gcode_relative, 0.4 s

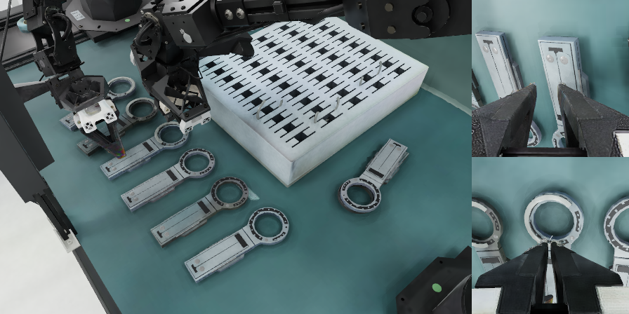R -105 42 66, 2 24 -97, -4 -97 -24, 0. L -200 53 37, 2 -51 -86, 17 85 -50, 15. Camera -301 -386 510, 39 51 -77, 79 -62 -1

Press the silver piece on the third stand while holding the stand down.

T1 G91 G1 X0.0 Y0.1 Z-0.5 A0.1 B0.2 C0.0 S0.0
T2 G91 G1 X-0.3 Y-0.6 Z0.6 A0.0 B0.0 C0.0 S16.2
